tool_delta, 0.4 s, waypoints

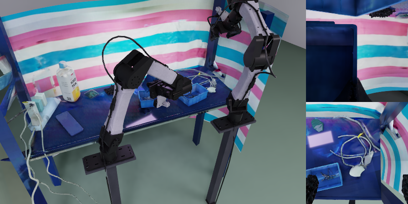R 333 531 1159, -20 86 46, 93 2 37, 94. L -18 711 1005, -62 27 74, -77 1 -64, 2. Camera 842, 0 63 78, 100 -1 0

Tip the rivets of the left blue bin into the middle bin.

R500500500 L477512526478558490498
